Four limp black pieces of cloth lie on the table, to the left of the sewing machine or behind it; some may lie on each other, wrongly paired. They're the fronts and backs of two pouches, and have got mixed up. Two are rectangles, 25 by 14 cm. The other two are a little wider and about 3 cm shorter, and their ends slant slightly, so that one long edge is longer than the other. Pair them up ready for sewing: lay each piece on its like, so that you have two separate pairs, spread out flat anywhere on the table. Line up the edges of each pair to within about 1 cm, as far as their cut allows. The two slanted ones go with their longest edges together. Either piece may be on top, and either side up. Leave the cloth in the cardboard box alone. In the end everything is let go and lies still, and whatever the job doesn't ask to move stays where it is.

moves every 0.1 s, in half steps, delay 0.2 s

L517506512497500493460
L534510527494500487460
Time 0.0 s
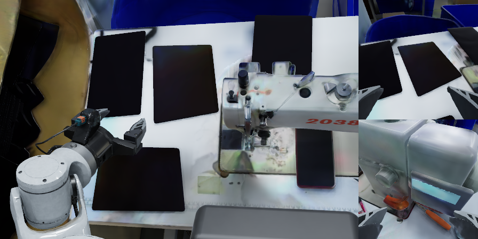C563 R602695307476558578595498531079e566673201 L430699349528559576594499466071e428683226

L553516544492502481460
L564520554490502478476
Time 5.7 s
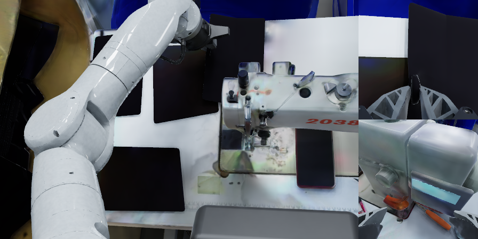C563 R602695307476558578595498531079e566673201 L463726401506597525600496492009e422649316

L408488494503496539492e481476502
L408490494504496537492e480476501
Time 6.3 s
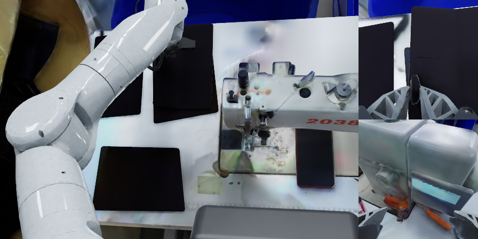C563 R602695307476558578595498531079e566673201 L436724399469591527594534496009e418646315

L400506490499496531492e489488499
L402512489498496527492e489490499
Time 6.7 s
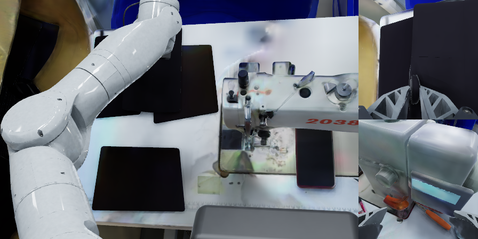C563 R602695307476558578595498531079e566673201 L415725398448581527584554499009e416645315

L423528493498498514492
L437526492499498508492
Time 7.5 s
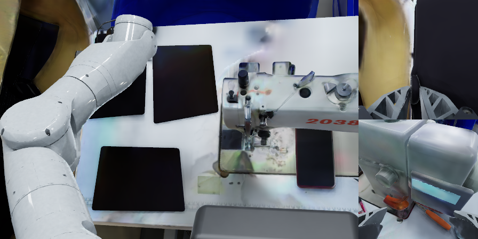C563 R602695307476558578595498531079e566673201 L394731397439575526578563500009e414645314

hold
hold
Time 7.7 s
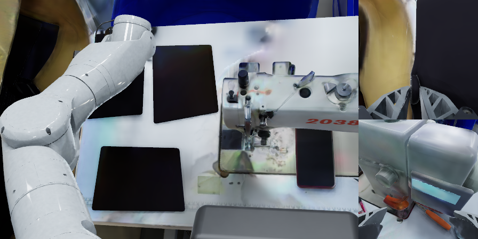C563 R602695307476558578595498531079e566673201 L394731397439575526578563500009e414645314

L500496500500500500514
L499494498500500500506
L510476497500500500509
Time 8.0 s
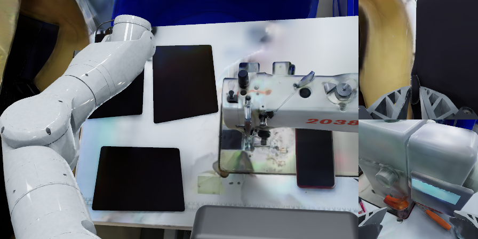C563 R602695307476558578595498531079e566673201 L394731397439575526578563500011e414644314

L525460493500498503500
L547442495501500504500
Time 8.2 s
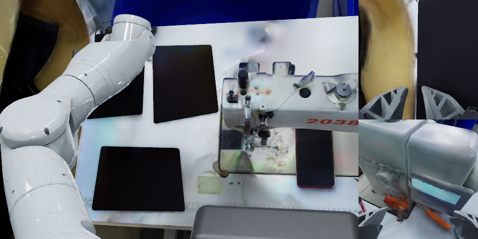C563 R602695307476558578595498531079e566673201 L394729397438575525577564500017e413644314

L562434494502500506500e499468511
L542458497e502474509
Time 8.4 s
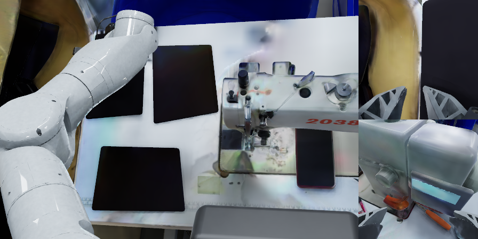C563 R602695307476558578595498531079e566673201 L400722395436573524575566502020e412641314

L514484504
hold
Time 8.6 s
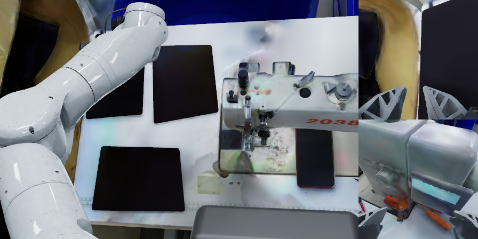C563 R602695307476558578595498531079e566673201 L403718396436572526575566502020e412640315

hold
L503498500e500498500
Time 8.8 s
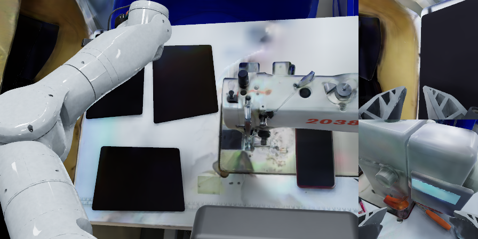C563 R602695307476558578595498531079e566673201 L403718396435572526575567502020e412639315

L511494501502504499500e497490502
L521490504503508498500e494478502
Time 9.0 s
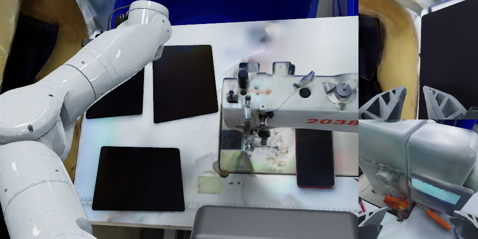C563 R602695307476558578595498531079e566673201 L404718395435572526575566502020e412639315

L530486502503512498500e490468503
L535484495503514498500e488460502
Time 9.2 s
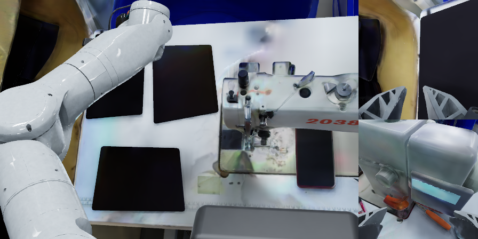C563 R602695307476558578595498531079e566673201 L406717396437572529576566500020e412636315

L534486485502514496500e486452501
L527492470499514496500e483444498
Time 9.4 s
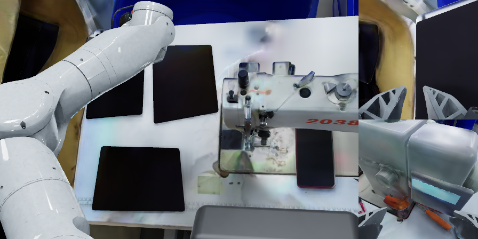C563 R602695307476558578595498531079e566673201 L409715395439573532576565498020e411633316

L519498454496512495500e479440493
L509504434493510495500e478438489
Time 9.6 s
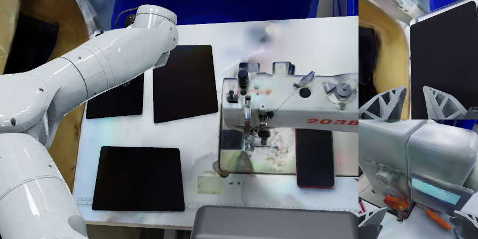C563 R602695307476558578595498531079e566673201 L413715391443574535578563494020e409626315

L497510416491506495500e476434483
L484516400487502493500e475436479
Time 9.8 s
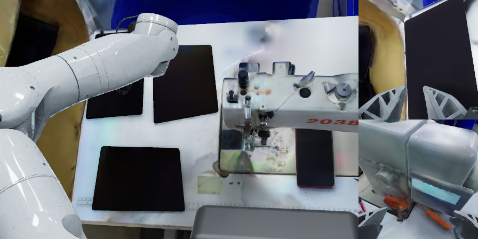C563 R602695307476558578595498531079e566673201 L414716384446577534579560490020e406620314

L476518384485498491500e474438474
L469518371485492491500e475440472
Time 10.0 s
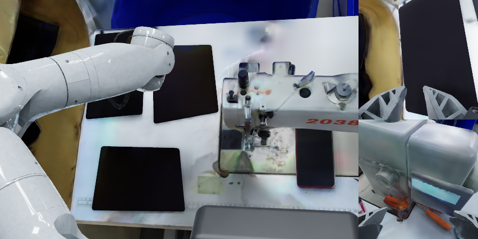C563 R602695307476558578595498531079e566673201 L413717376448579532581558488020e405615313

L470518363483490491500e478446469
L473516360483486491500e478452469
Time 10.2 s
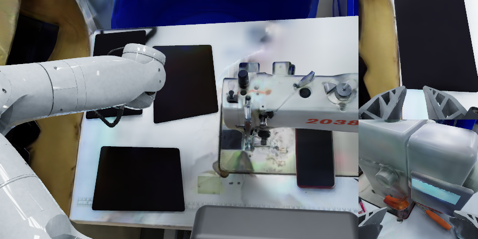C563 R602695307476558578595498531079e566673201 L409720359450583524584553487020e401607309

L478512364484484490500e479460468
L484508372484484490500e481464469
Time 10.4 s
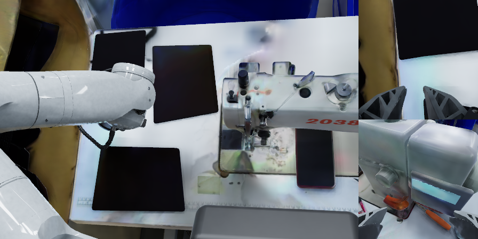C563 R602695307476558578595498531079e566673201 L407721349452586518586551489020e400604306

L491504387487484490500e485472471
L496502406491486492500e487478477
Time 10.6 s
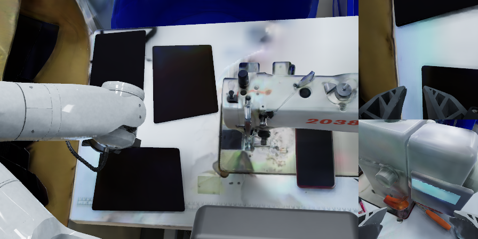C563 R602695307476558578595498531079e566673201 L406722335454588510588547491020e398600303

L499502429493490495500e491486482
L500500459495494497500e494494489
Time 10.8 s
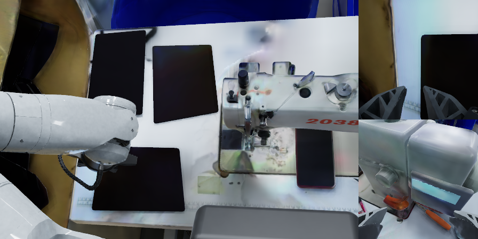C563 R602695307476558578595498531079e566673201 L405723325457590505590544495020e397598301

L502500483e498498497
hold
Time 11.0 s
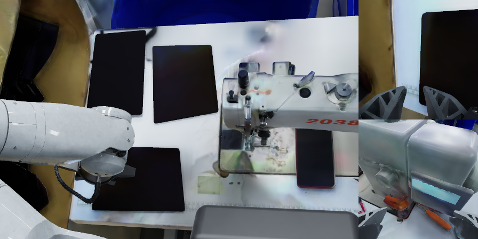C563 R602695307476558578595498531079e566673201 L405723320458591502590543496020e396596299

hold
hold
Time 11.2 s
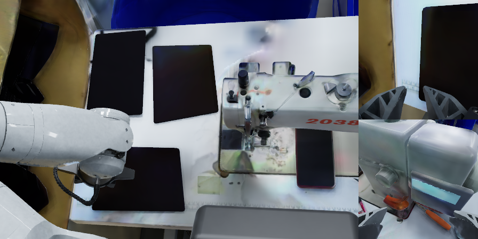C563 R602695307476558578595498531079e566673201 L405723320458591502591542496020e396596299

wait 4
L496516501
L490532503
L487540503
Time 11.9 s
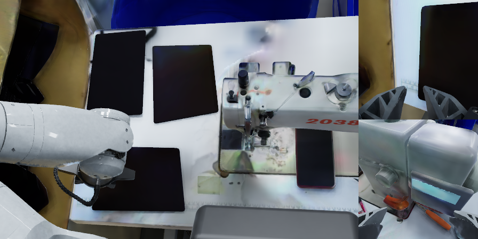C563 R602695307476558578595498531079e566673201 L405724320458591502591542496020e396597300

L486542501
L488534502
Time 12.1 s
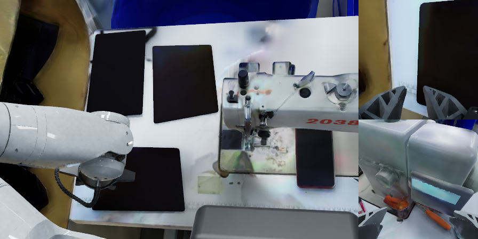C563 R602695307476558578595498531079e566673201 L404728320458591502591542496020e396600301

L491526502
L497514502500502500480
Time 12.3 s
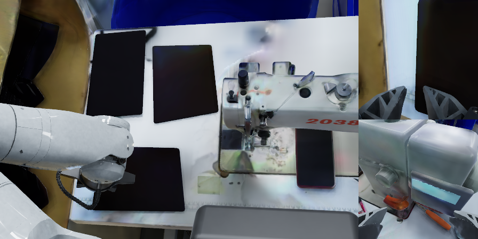C563 R602695307476558578595498531079e566673201 L403732320458591502591542496020e397603303

L498506501500502500480
L497502500500500500493
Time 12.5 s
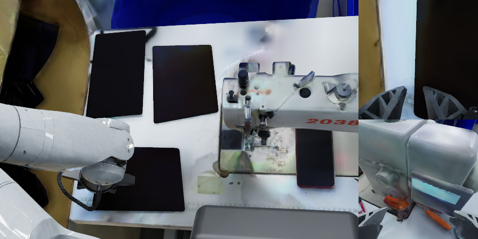C563 R602695307476558578595498531079e566673201 L403733320458591502591542495008e397603303

L497502500501500502493
L498502501501500502493
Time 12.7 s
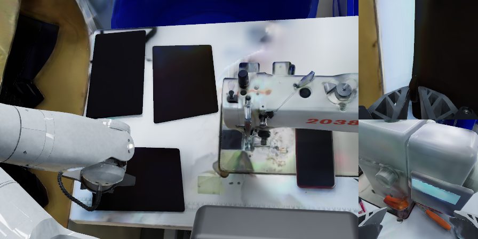C563 R602695307476558578595498531079e566673201 L403733320458591502591542495008e397603303

hold
hold
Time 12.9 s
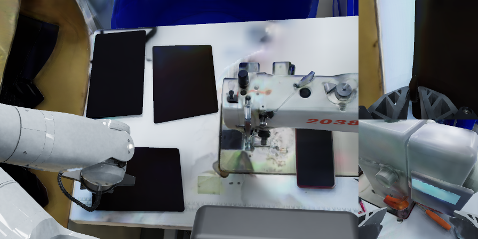C563 R602695307476558578595498531079e566673201 L402733320458591502591542496008e397604304

hold
L500478503500504500493
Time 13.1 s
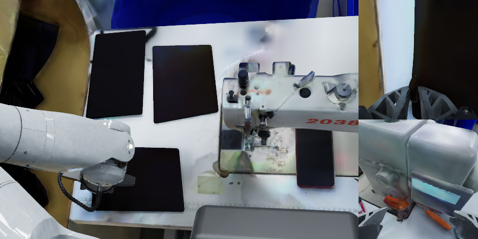C563 R602695307476558578595498531079e566673201 L402733320458591502591542495008e397604304

L501456504
L503452516500518500493
